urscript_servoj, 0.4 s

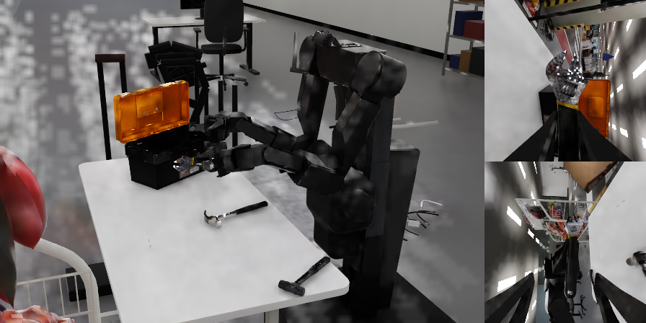R joints -14 -7 -8 -107 -76 -29 65, 470 -79 232, 61 79 -6, 0 -7 -100, 65. L joints 22 12 6 94 60 26 -62, 536 50 207, 67 -71 -22, 7 -23 97, 21. Camera 980 1692 822, -32 -88 -34, -94 34 0
servoj([-0.2413, -0.1161, -0.1444, -1.8592, -1.3202, -0.4981, 1.1386]) # right
rq_move(89) # right
servoj([0.3886, 0.2055, 0.1045, 1.6430, 1.0498, 0.4622, -1.0783]) # left
rq_move(201) # left

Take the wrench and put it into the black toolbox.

servoj([-0.2370, -0.1402, -0.0810, -1.8193, -1.3831, -0.4747, 1.0728]) # right
rq_move(87) # right
servoj([0.3798, 0.2279, 0.0380, 1.6041, 1.2364, 0.4259, -0.9690]) # left
rq_move(255) # left
